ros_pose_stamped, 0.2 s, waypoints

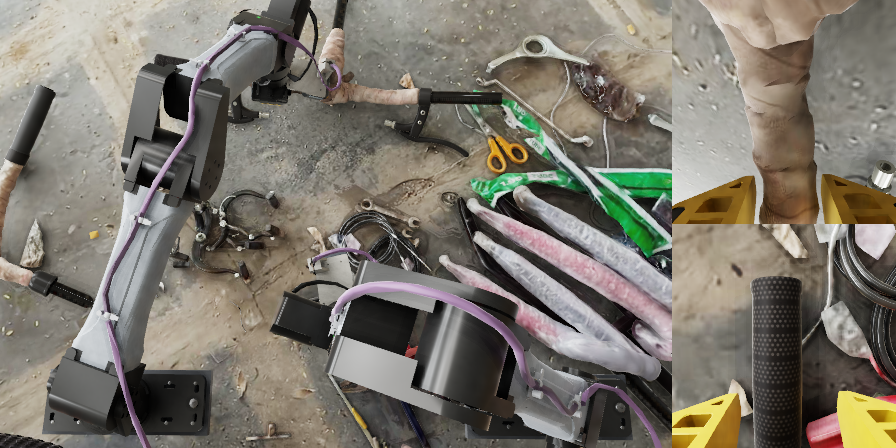R 145 1 53, 36 7 -93, 24 -97 2, 46. L 546 122 54, 28 11 -95, -96 9 -27, 29. Camera 54 5 921, 25 0 -97, 1 -100 0
right_pose: {position: {x: 0.1449, y: 0.0014, z: 0.0527}, orientation: {x: -0.975, y: -0.120, z: -0.185, w: 0.014}}
right_gripper: {position: 0.0457}
left_pose: {position: {x: 0.5459, y: 0.1219, z: 0.0537}, orientation: {x: -0.672, y: 0.725, z: -0.055, w: 0.141}}
left_gripper: {position: 0.0293}

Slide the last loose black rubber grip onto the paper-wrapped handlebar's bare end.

right_pose: {position: {x: 0.1498, y: 0.0031, z: 0.0373}, orientation: {x: -0.975, y: -0.114, z: -0.189, w: 0.022}}
right_gripper: {position: 0.0466}
left_gripper: {position: 0.0000}
